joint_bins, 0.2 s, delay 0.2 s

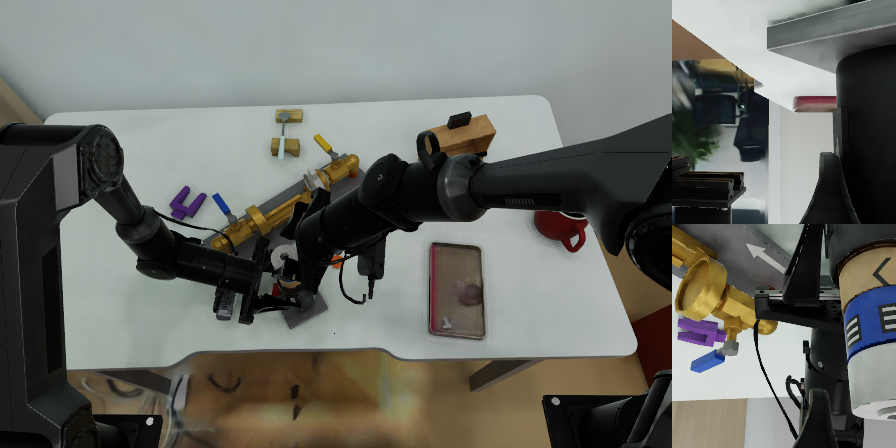R joints 47 110 -60 67 23 83, 239 80 197, 10 62 -77, -99 14 -2, 58. L joints -4 145 -49 -89 63 4, 236 86 60, -13 -88 -46, 99 -13 -1, 50. Camera -10 0 728, 48 2 -87, -3 -100 -3

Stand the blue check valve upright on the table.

129 127 128 125 127 131 147 128 128 128 128 128 128 24
